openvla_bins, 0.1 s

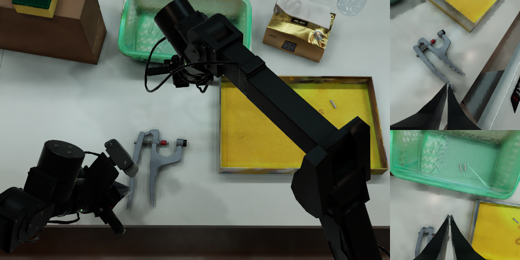R -13 -103 870, -12 7 99, 99 -9 12, 3. L -130 113 821, 55 4 84, 60 68 -42, 0. Camera 850, 2 -39 -92

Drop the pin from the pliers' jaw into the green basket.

133 111 137 137 123 125 0 132 127 128 117 107 107 0
